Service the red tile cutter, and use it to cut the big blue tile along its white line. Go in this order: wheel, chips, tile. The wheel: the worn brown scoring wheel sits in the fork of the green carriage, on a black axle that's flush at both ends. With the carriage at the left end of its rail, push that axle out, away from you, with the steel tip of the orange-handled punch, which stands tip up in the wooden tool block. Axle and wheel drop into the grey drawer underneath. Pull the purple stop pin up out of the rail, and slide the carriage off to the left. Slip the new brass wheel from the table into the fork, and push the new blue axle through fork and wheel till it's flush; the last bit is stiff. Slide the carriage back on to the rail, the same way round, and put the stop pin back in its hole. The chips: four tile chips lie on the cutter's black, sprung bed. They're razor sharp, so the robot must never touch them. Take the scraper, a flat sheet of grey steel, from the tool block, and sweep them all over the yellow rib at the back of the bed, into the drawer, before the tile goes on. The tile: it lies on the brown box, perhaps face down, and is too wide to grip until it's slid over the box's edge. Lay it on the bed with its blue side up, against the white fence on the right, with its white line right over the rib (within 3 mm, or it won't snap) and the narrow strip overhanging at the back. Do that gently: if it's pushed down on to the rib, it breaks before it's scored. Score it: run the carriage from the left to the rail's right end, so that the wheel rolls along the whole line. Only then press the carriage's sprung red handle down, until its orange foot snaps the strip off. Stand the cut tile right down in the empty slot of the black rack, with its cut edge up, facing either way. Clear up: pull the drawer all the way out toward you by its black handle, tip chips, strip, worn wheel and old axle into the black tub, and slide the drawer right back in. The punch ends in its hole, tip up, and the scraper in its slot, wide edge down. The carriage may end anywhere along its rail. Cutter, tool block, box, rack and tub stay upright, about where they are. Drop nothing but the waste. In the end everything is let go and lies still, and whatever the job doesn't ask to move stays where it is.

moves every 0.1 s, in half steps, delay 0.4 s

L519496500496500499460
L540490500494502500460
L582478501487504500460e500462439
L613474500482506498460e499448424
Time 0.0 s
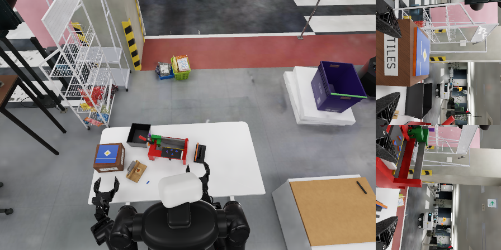C556 R511813388476494597597493524092e549794246 L370825368493505600600501507093e430794241

L638466502480510498469
L638464502480508498479
L634470507482508496490e485458455
L635480511480508496500e465470472
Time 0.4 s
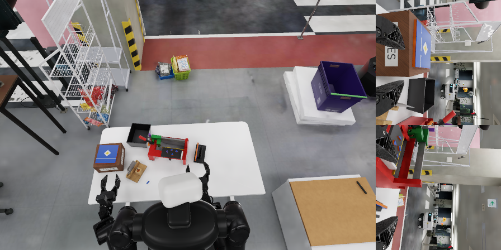C556 R511813388476494597597493524092e549794246 L383822368493514599600501507047e431789234

L595524526486508498500
L551552539496506499500
L513560531e456522532
L506538521e445508521
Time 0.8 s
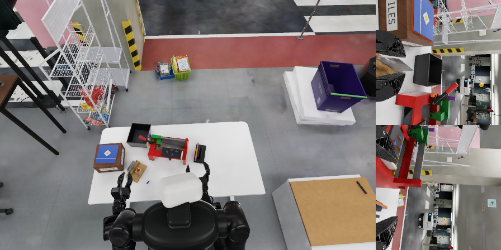C556 R511813388476494597597493524092e549794246 L408818369497530595600501503027e430783226

L505518510
L505508504
hold
hold
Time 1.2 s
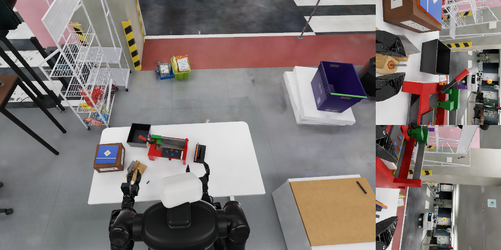C556 R511813388476494597597493524092e549794246 L414826375499531595600500501027e424785229

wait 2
L500506508
L499512516
Re541504511 L499522529e459512529
Re556506516 L501528538e450514539
R494496500 L504522528
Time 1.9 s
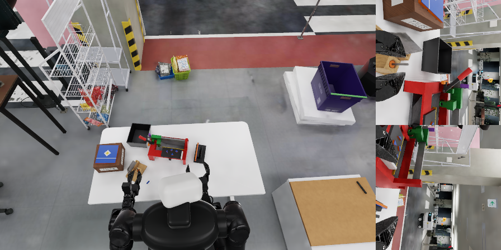C556 R511813388476494597597493524092e551794246 L414828375499532595600500501026e420786231

L503514518
Re551502518 L501506509502500501474
R504502499e566504525 L501502504502500501474e471494506
R496500499 L500502500500500500482e472492504
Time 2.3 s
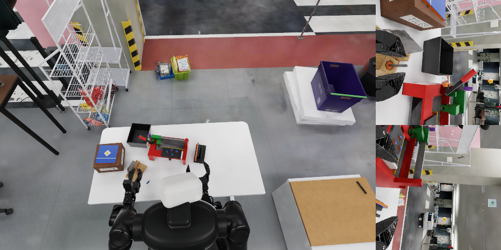C556 R511813388476494597597493524092e556794248 L414832381499532595600500501026e415788236

L503504499
L503502497
L503502499
L501492498
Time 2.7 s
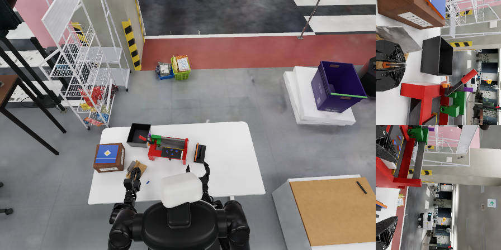C556 R511812388476494597597493524092e561795250 L414833383499531595600500501005e413788238

L501480498
Re541500521 L498452499
Re548500526 L497430501
R494498500 L497410503e471482493
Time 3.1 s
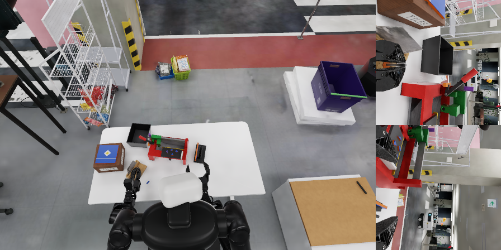C556 R511813388476494597597493524092e563795251 L414833382499531595600500501005e411787237

L497404503e470482495
R484498491497490501460e543494518 L522404503500514485496
R464496482496478501460e558492522 L545410504499528468496
R422484469494456500460 L553432504498538460496
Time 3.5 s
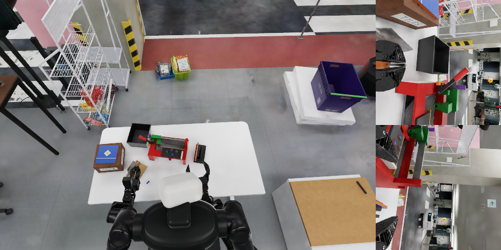C556 R511812388475494597597493524092e569795253 L414822382499532595600499501005e409786236

R390478455489440503465 L556458507497542455496
R382472450489434503480 L556474507495542455496
R380472449489434503489 L558478508494542454496
R394476456491442501500 L561478507494542452496
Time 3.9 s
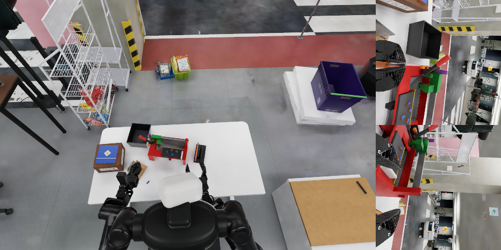C556 R502812384459497591591495541056e575794257 L425806382525531592596477482005e402784238

R409478463493448502500 L561482507494542452496
R439488474494464500500 L557488505494536458496
R466494489497480497500 L550488507494532465496
R485504493497492497500 L536492505498522474496
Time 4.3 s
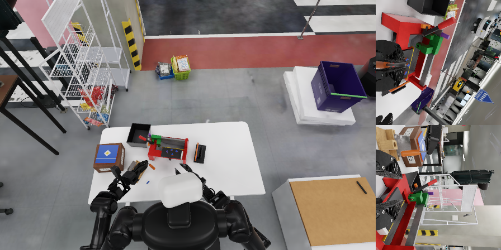C556 R478807374422502563563503578037e583794266 L439801382561519577571445456005e395785249

L521496507498512485496
R503508499 L510498503498506493496
R503508499 L501498503
R503508499
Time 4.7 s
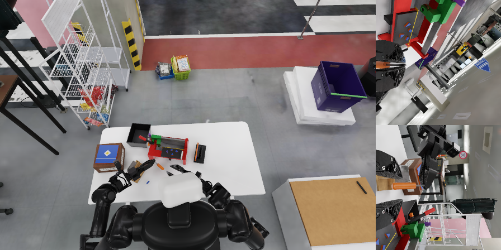C556 R468804370412503548548505588037e583795275 L450798382580502560543428445005e391787260

R502504501
hold
hold
hold
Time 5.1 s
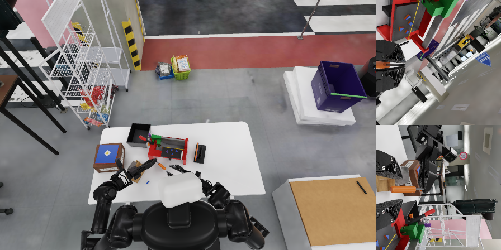C556 R469805370412504548548505588037e584795275 L451798382582500558539426445005e391788263

hold
R492502504
R482502509
R462504520
R449506528
R449504528
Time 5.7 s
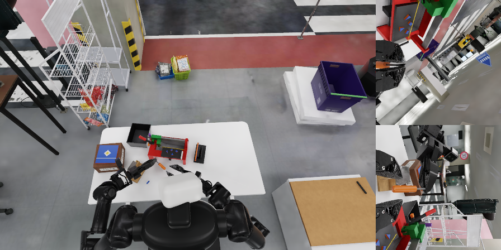C556 R468805370412504548548505588037e583795276 L451798382582500558539426445005e391788264

R454502525
R469502518
R482502509
R492504506500500500463
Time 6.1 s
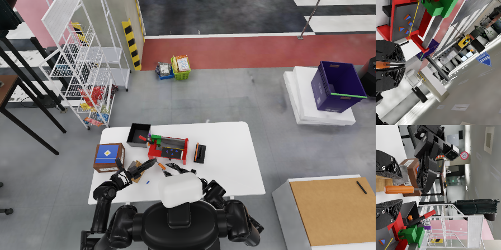C556 R460806375412504548548505588037e577798280 L451798382582500558539426445005e391788264

R495504503500500500463
R497502501500500500473
R500500500500500500485
R500500500500500500485
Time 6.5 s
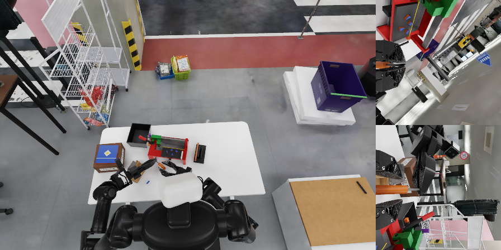C556 R455806377412504548548505588027e573800283 L451798382582500558539426445005e391788264

R500502500500500500485
L500500500500500500522
L501500498500500500522
L501500498500500500518
L500500500500500500507
R496508507491508503490 L486500491
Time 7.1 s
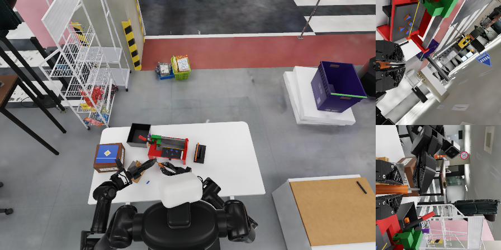C556 R455806377412504548548505588016e573800284 L451798382582500558539426445007e391788264

R491514514482516505490 L474500481
R482530524465528512490 L442498478502484520500
R476540536453540517490 L418492474505472537500
R472544535446544519490e415512477 L417490478506466546500
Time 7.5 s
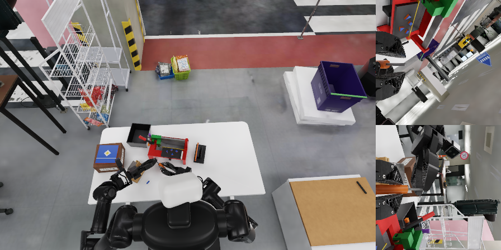C556 R455807378413505549550507587016e570801282 L450798382582500557539426445025e390787261

R473544538446546519490e414506487 L429492486506466548500
R472544537448548517490 L455490490504476533500
R468542534448548517490 L471490493504484520500
R470544535448550517490e471500592 L484498497501492509500
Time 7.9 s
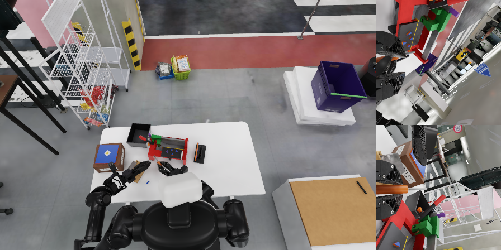C556 R451814385428515568568538563016e557803278 L436798378570515570562438452025e390782251

R472540542454550513490e486492644 L494498498
R475524545473530506490
R482510549489512501490
R499500542496506501490e501484570
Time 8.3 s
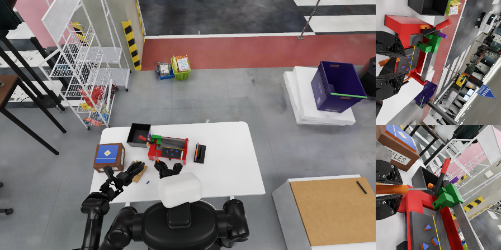C556 R448824393454537581576564514016e543803283 L430797377557524578577451459025e391779243

R499496529e509486551
R502498513
R503500505
hold
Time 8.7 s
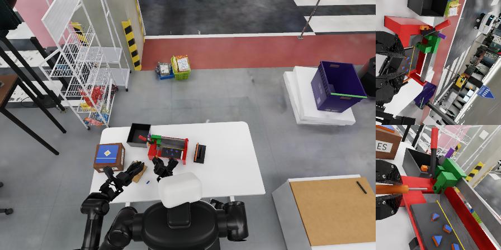C556 R445828401465547581574567492016e541801302 L430796377557524578577451459025e392779243

hold
hold
R504502508
R506502514
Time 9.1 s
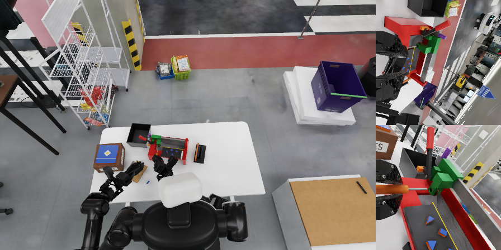C556 R445827403465547581574567493016e542799307 L430797377557524578577451459025e392779243

R506502521
R505502523e509488537
R504500514e509490532
R504496508
R503498505
hold
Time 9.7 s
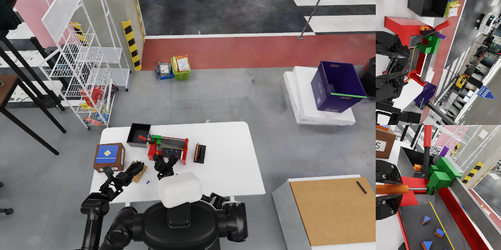C556 R445828406465548581573567492016e542799309 L430797377557524578577451459025e392779243

hold
R501498503
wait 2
R503498511
R504498522
R504498526
R503498524e504486533
R501498509e508488528
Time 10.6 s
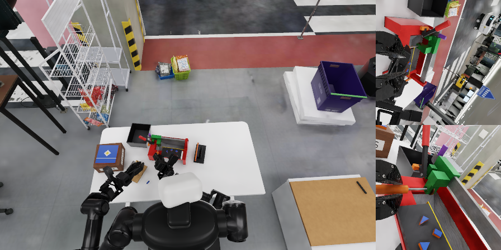C556 R446828407465547581574567493016e543797313 L430797377557524578577451459025e392779243

R499500491
R493504468
R491504455
R490506453e508504494
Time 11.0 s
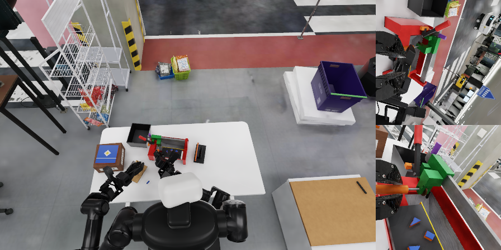C556 R447827412466547581574567493016e543796315 L430797377557524578577451459025e392779243

R490506457e508500500
R493502470
R494502479
R499502489
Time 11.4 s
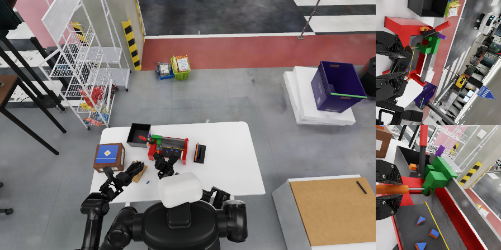C556 R446828405466547581574567492016e544797315 L430797377557524578577451459025e392779243

R499504491
R497504495
R497504495
R497504495
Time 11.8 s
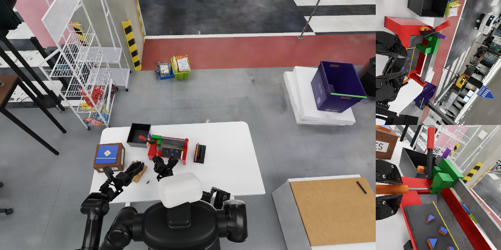C556 R445828402465547581574567493016e545797315 L430797377557524578577451459025e392779243

R499502496
hold
hold
hold
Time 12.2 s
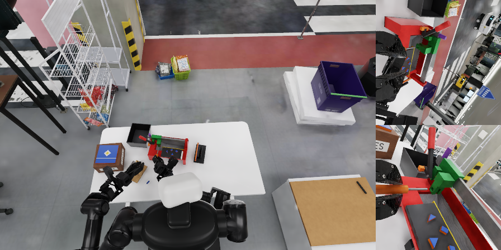C556 R445828402465547581574567493016e546797315 L430797377557524578577451459025e392779243

hold
R500500481503498499490 L510502501500506494500
R499498464503496499490 L518502502498510487500
R504486453519476493490 L539504504496522472500
R512468456537458489490 L555506505496532459500
R525464462545454485490 L552512508496530461500
R522456463547452485490 L546510508496526467500
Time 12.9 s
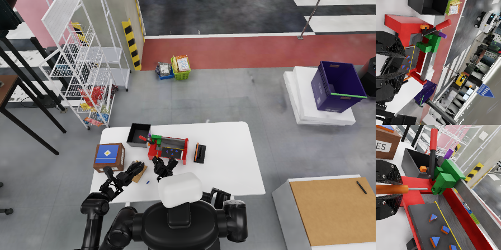C556 R445828398464546581575566495016e550797314 L431797377560522577574448457025e391780245

R523454465547452483490 L532506506496518478500
R527454467549456484490 L519504506498512487500
R525452466551458485490 L510502503498506493500
R523456465550458482490 L504502501
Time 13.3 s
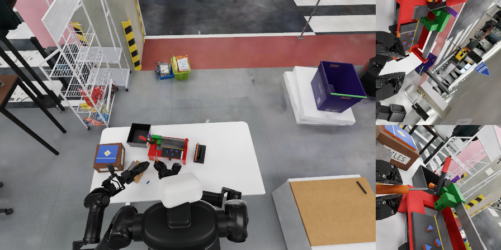C556 R447820389441527576575555538016e567793316 L442797377579504562546430446025e388783254

R523460474545464485490
R521462479539470489490
R513476485525480493490
R509484492516488495490
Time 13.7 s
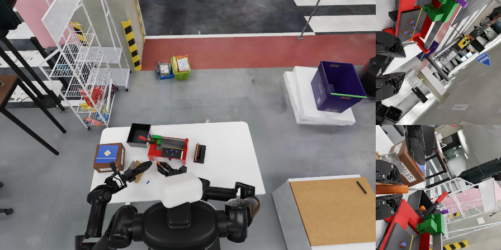C556 R452812381421510560561526575016e583785320 L444798378582500558539426445025e388784259

R503490497507494498490
R502494501
R500496500
hold
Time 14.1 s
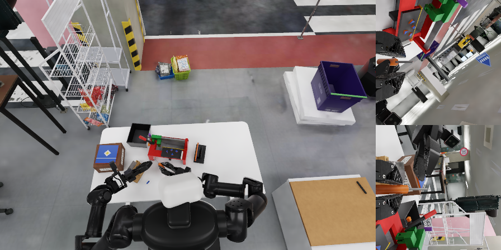C556 R455807377413504548548506587016e590778323 L444798378582500558539426445025e388784259

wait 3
L509500505
L518500510
L529500515
L536500520
L529500515
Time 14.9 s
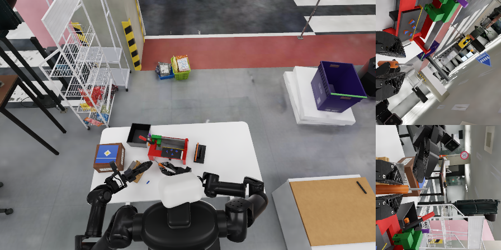C556 R455806377412504548548505588016e590778323 L444798378582501558539426445025e388785260

L520500510
L509500505500500500475
L504500501500500500475
L502500501500500500483
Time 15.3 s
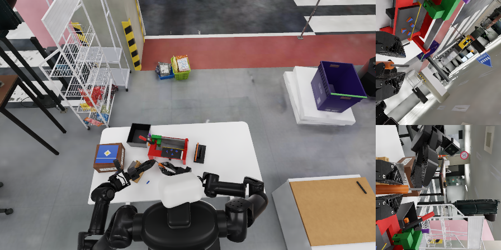C556 R455806377412504548548505588016e590778323 L450798381582501557539426445025e389786262

hold
hold
hold
R500500500500500500521
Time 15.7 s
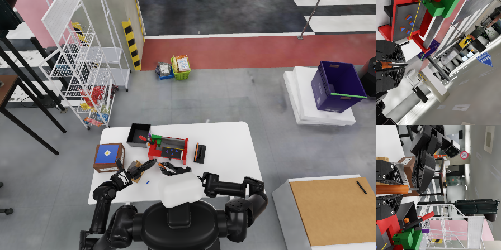C556 R455806377412504548548505588016e590778323 L451798382582501557539426445005e390787263

R500500500500500500521
R500500500500500500518
R500500500500500500508
R515500492 L487500500501494509496
R530498484 L475502500503486518496
R566500470499502497500 L450502499506470533496
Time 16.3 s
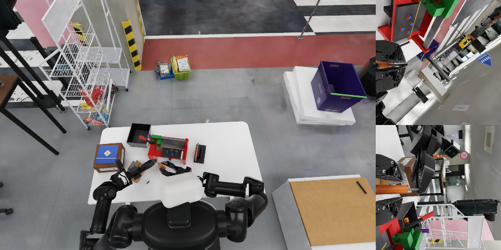C556 R455806377412504548548505588033e591777323 L451798382582501557539426445005e390787263

R592498460 L432504497506460546496
R609492480495508488494 L422500494507456550496
R615486503494514479494 L420498494509454551496
R598472514498514480495 L425498493509454551496
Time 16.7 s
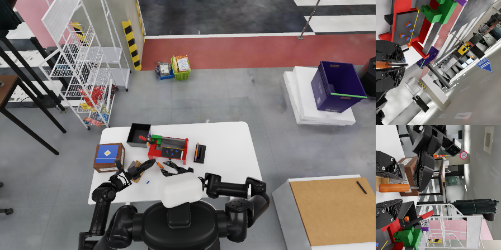C556 R462804374412504548548505588035e597773320 L446800383574511567555434449005e391786257

R583476516497514482500 L427500492509456551496
R555484511497510489500e531458468 L428510494509456551496
R535488509500506494500 L433526492507456550496
R516496503 L467556492503474530496
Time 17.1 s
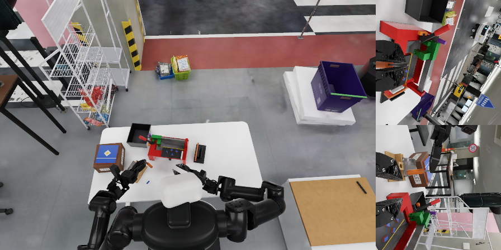C556 R484802373417515554555502584030e611762311 L428802383539529587589465472005e396783243

R508500502 L495580494501490511496
L499576496
L506552495
L504520499
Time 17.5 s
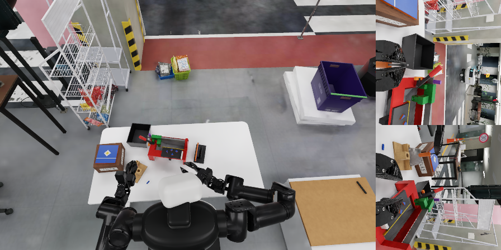C556 R492800374421520558559499581030e616754307 L414806383501530595600499499005e402782236

L502506501
hold
hold
hold
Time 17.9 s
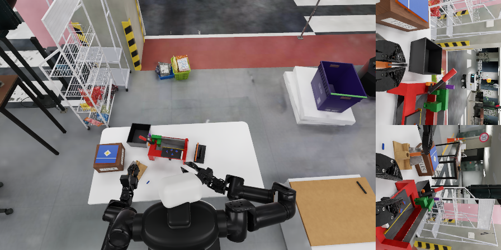C556 R492800374421520558559499581030e617754307 L414817382499532595600500501005e405783235

hold
L503510499
L503520499503502499496
L503532497
L501536496
L503544499
L503552499
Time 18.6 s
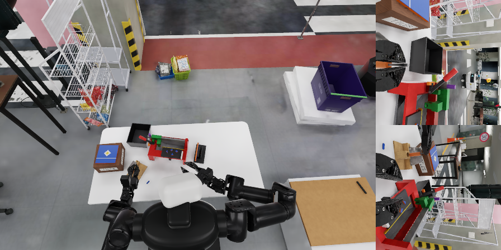C556 R492800374421520558559499581030e617754307 L414818382500530595600500500005e405783236

L503550499
L503542499
L500526500
L501518498
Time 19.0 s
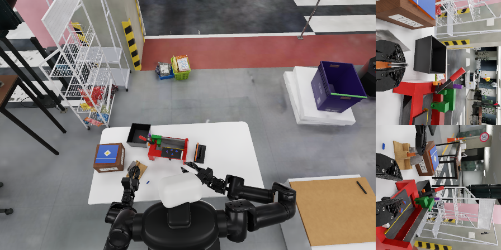C556 R492800374421520558559499581030e617754307 L414826382500530595600500500005e407785236

L502508501
L502504501
hold
hold
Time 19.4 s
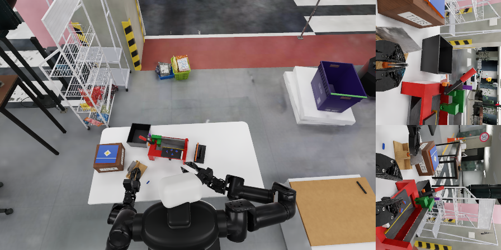C556 R492800374421520558559499581030e617754307 L414832382500530595600500500005e408786237

hold
L501500498502502501520
L501498498502502501520
L501502498500500500517
L500502500500500500507
L499488497
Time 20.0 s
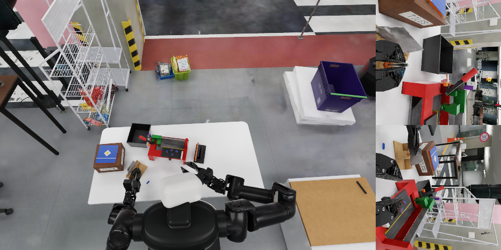C556 R492800374421520558559499581030e617754307 L414832382501529596600500499007e408786237

L500478494
L506456481492506504500
L516444469486514506500
L539470456470534514500
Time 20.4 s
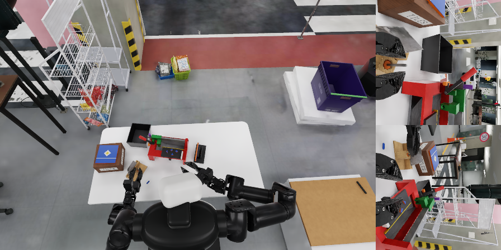C556 R492800374421520558559499581030e617754307 L415832381501530595600499499023e407785236

L559518445452552518500
L554540454454552519500
L541544471463544518500
L530556478466540514500
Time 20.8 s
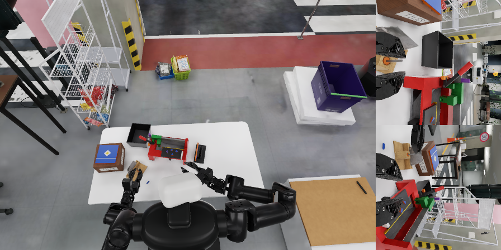C556 R492800374421520558559499581030e617754307 L419827375511543590599502487023e399779236

L526560483466540514500
L513552492473530512500
L506538502481522509500
L502526501486514504500
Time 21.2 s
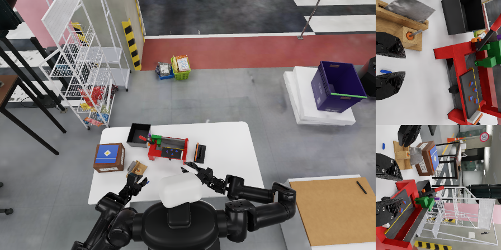C556 R492800374421520558559499581030e617754307 L429838366531570565589503454023e383773248

L499516502492510504500
L499508502
L499502502
hold
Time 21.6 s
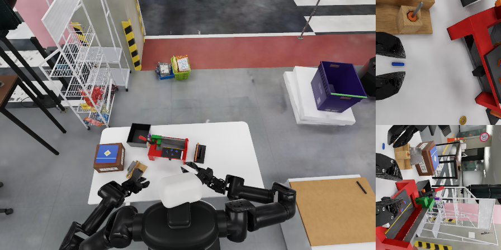C556 R492800374421520558559499581030e617754307 L431847364535581547580500440023e375772263

hold
hold
L500510500
L501518498
